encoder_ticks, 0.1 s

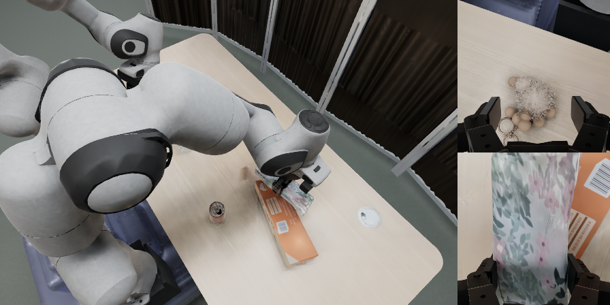R joints 11 13 -17 -131 6 143 25, 526 -307 126, -1 0 -100, -99 -16 1, 54. L joints -27 -10 28 -157 -7 122 117, 274 218 126, -43 -19 -88, -40 92 0, 62. Camera 168 -505 923, 30 43 -86, 83 -56 1
2171,2194,1854,556,2118,3672,2338,54,1743,1933,2371,262,1969,3434,3381,62

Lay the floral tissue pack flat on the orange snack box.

2163,2166,1811,501,2119,3703,2468,14,1743,1933,2371,262,1969,3434,3381,62
